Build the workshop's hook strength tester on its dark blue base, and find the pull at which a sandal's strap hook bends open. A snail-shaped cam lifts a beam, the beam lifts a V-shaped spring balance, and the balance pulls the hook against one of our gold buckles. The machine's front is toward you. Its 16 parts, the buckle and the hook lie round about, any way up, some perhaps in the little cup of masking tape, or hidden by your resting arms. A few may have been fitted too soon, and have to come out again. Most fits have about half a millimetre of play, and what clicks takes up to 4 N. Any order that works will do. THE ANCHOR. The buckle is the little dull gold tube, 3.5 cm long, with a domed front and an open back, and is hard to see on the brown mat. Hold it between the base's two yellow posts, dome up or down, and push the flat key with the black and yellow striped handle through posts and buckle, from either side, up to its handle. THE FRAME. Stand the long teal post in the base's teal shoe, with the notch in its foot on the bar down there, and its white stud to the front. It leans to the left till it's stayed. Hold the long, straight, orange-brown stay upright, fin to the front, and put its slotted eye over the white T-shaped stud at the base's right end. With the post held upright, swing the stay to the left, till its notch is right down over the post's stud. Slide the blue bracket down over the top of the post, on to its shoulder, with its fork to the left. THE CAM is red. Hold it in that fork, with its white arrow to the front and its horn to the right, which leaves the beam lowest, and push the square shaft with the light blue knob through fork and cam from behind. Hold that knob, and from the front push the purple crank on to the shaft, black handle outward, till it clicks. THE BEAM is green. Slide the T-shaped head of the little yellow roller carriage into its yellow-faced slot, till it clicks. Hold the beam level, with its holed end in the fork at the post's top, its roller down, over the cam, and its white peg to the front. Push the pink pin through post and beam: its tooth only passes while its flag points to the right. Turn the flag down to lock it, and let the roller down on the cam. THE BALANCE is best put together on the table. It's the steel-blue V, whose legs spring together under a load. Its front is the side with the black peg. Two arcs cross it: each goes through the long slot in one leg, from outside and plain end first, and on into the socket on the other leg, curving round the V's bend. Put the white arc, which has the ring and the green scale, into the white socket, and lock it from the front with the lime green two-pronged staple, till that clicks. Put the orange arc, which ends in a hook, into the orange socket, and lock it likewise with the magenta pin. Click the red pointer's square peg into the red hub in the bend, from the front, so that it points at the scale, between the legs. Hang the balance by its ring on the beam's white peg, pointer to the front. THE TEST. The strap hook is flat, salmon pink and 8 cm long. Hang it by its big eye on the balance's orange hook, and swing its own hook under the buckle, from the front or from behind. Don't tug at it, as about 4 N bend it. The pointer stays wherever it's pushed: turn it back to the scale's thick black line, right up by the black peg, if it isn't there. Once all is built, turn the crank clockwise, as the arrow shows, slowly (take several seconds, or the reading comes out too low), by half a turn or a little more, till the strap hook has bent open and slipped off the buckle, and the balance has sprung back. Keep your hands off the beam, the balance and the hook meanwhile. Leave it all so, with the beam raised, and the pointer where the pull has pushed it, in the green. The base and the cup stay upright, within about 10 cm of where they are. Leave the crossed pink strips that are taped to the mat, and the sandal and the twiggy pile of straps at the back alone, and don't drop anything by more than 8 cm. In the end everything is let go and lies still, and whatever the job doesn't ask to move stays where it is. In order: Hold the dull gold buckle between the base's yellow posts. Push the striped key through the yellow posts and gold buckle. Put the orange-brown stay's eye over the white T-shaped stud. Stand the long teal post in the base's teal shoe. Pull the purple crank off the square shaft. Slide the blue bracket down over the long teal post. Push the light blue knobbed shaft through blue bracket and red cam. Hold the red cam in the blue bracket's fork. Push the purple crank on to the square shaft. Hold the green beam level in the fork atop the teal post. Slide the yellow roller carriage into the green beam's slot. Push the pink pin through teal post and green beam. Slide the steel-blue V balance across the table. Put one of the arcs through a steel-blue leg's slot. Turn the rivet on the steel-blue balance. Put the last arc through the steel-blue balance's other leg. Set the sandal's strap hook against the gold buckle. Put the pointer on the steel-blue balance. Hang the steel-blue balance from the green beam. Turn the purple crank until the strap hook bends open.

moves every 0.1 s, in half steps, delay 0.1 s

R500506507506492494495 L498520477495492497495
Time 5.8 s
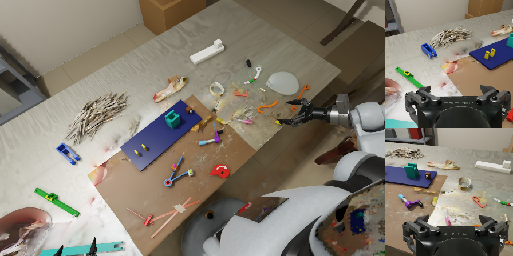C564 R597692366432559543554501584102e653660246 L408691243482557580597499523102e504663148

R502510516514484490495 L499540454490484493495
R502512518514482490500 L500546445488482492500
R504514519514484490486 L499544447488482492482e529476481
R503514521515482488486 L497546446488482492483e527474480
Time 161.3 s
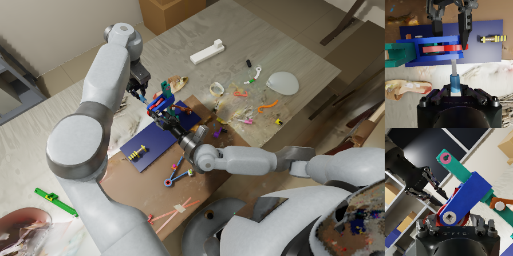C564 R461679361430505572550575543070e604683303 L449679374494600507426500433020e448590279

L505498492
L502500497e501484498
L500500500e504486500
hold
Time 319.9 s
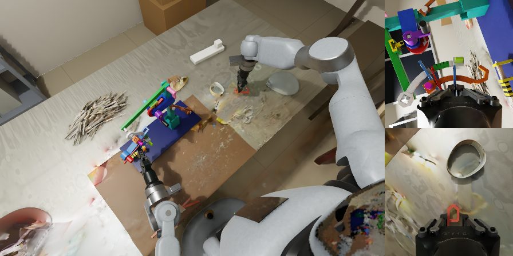C564 R566732423501600500494500600026e605610358 L445696328455511589485597480005e489678170

L494502506
L497498505
hold
hold
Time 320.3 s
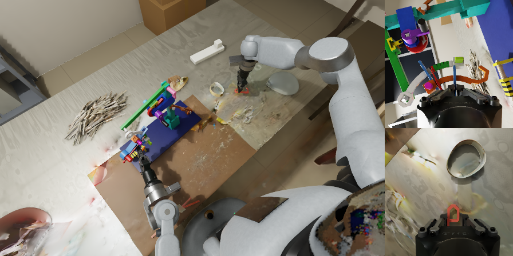C564 R566732423501600500494500600026e605610358 L444696328455511589485597480005e490678171

hold
L498498503500504504496
L494496506498508506496
L492496505498506503496
L496498502
hold
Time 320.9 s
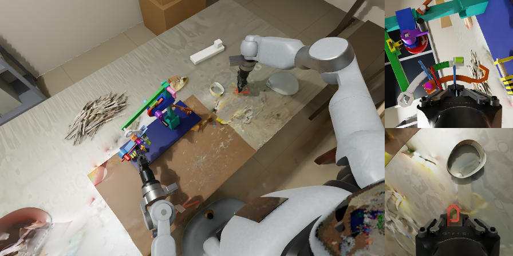C564 R566732423501600500494500600026e605610358 L443696329458511590482596480005e487678171

hold
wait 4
L501498503
L498496503
L495498504
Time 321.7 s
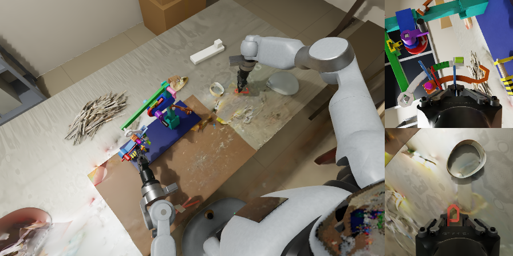C564 R566732423501600500494500600026e605610358 L443696329458511590482596480005e487678171

L494500506
L491502506
L491504506
L492504505
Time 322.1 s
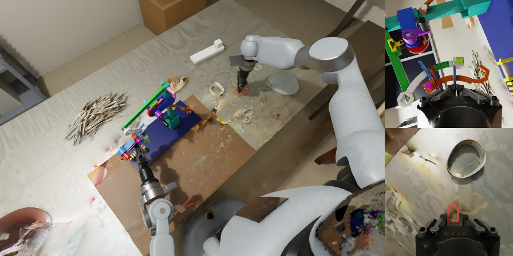C564 R566732423501600500494500600026e605610358 L443695331458511590482596480005e486678172

L492504505
L493504503
L496504500
L497506498
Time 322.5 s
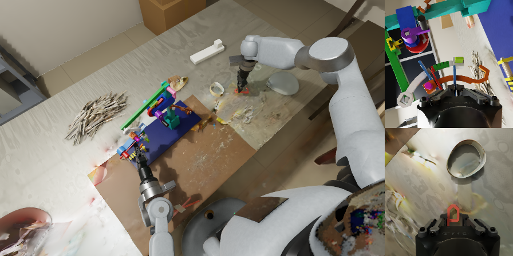C564 R566732423501600500494500600026e605610358 L442695331458511590482596480005e486678173

L497506498
L498504499
hold
hold
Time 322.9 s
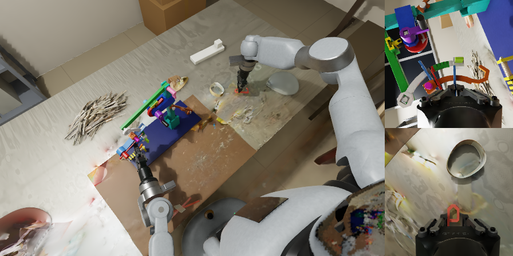C564 R566732423501600500494500600026e605610358 L441695331458511590482596480005e486679173

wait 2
L498500503
L495500504
L493500507
L493498507
L493498507500502500496
L493498507
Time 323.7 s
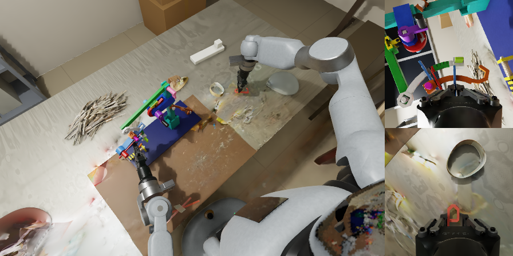C564 R566732423501600500494500600026e605610358 L441695332459511590482596480005e485679174

L493498503
hold
hold
hold
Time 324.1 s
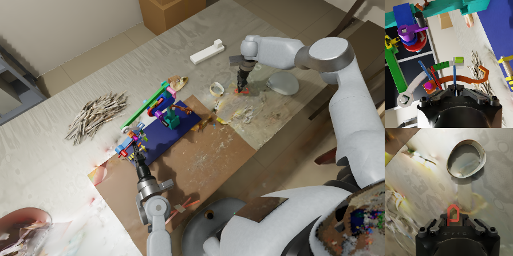C564 R566732423501600500494500600026e605610358 L440695333459511590482596480005e485679174

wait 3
L499500502
L499504502500502500496
L499504502
L498506499
L500504500
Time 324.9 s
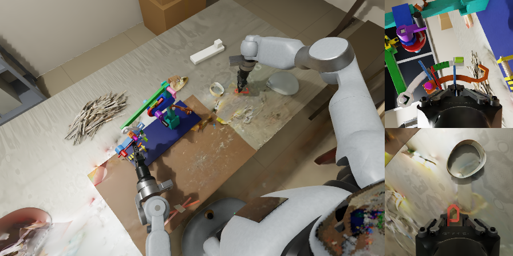C564 R566732423501600500494500600026e605610358 L440696333460511591482596480005e484679174

L500506500498502499496
L500504500
hold
hold
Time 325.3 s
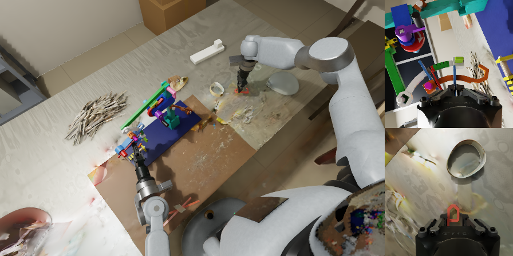C564 R566732423501600500494500600026e605610358 L439697333461512591482596480005e484679174

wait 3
L502500501500500500514
L502500501500500500508
L502500501500500500506
hold
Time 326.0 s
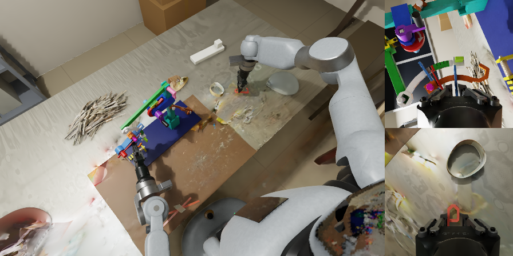C564 R566732423501600500494500600026e605610358 L439697333461512591482596480013e484679174

hold
hold
R485488476498506506490 L507500481
R469478452494512513490 L515496462
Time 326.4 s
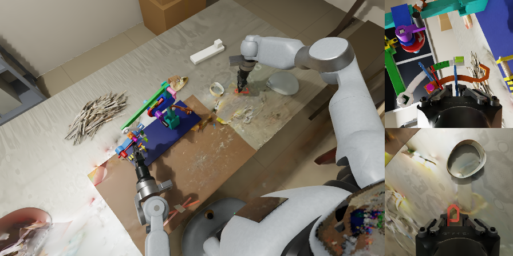C564 R565732422501600500495500600026e606610358 L440697333461512591482596480013e484678173

R460472441492514516490 L518496454
R457472441495514516490 L523496465496502502500
R456472439495514516490 L528502471493506503500
R456472439494512517490 L531502475493510503500
